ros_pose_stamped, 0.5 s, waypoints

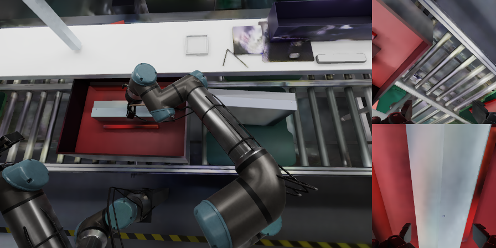R 467 295 277, -1 50 -87, -100 0 1, 88. L 249 629 461, 39 34 -86, -66 75 0, 88. Camera 156 -27 1037, 28 7 -96, 2 -100 -7
right_pose: {position: {x: 0.4666, y: 0.2949, z: 0.2773}, orientation: {x: -0.684, y: 0.683, z: 0.184, w: 0.179}}
right_gripper: {position: 0.0876}
left_pose: {position: {x: 0.2488, y: 0.6291, z: 0.4613}, orientation: {x: -0.343, y: 0.901, z: 0.093, w: 0.250}}
left_gripper: {position: 0.0875}

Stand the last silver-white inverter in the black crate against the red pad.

right_pose: {position: {x: 0.4865, y: 0.1221, z: 0.3713}, orientation: {x: -0.685, y: 0.687, z: 0.162, w: 0.177}}
left_pose: {position: {x: 0.2489, y: 0.6292, z: 0.4614}, orientation: {x: -0.343, y: 0.900, z: 0.093, w: 0.250}}
left_gripper: {position: 0.0876}
